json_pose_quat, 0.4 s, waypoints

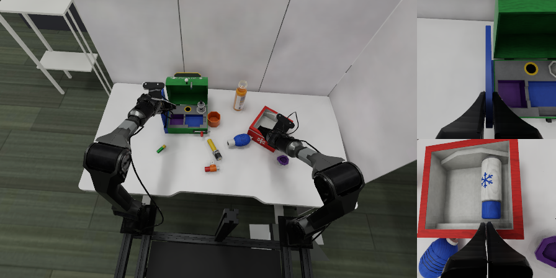R 368 -212 104, 54 -14 -83, -50 -85 -19, 0. L 427 276 172, 56 6 -82, 10 -100 0, 7. Camera -136 40 961, 48 2 -88, 8 -100 2
{"right": {"position": [0.368, -0.212, 0.104], "rotation": [0.013, -0.915, 0.278, -0.292], "gripper": 0.000}, "left": {"position": [0.427, 0.276, 0.172], "rotation": [0.015, -0.954, -0.048, -0.297], "gripper": 0.007}}

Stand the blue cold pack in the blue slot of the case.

{"right": {"position": [0.367, -0.212, 0.103], "rotation": [0.015, -0.912, 0.282, -0.297]}, "left": {"position": [0.427, 0.272, 0.165], "rotation": [0.011, -0.953, -0.047, -0.300], "gripper": 0.000}}
